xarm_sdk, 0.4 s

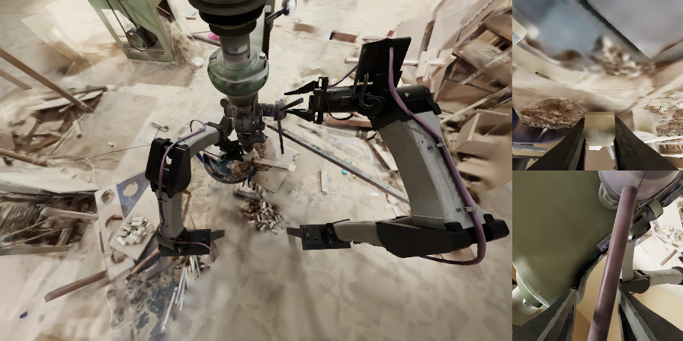R 353 -101 418, 27 92 -29, -64 -6 -76, 36. L 388 60 20, -11 -48 -87, 98 -17 -2, 23. Camera 50 1 713, 35 -2 -94, -4 -100 0
right.set_servo_cartesian([353.4, -100.9, 418.4, -111.1, 35.0, -29.0])
right.set_gripper_position(341)
left.set_servo_cartesian([388.1, 60.5, 19.8, -178.4, 29.1, 80.9])
left.set_gripper_position(214)

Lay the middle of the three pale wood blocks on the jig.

right.set_servo_cartesian([353.3, -101.0, 418.2, -111.2, 35.1, -29.0])
right.set_gripper_position(338)
left.set_servo_cartesian([393.5, 56.9, 16.9, -178.9, 29.0, 80.3])
left.set_gripper_position(0)
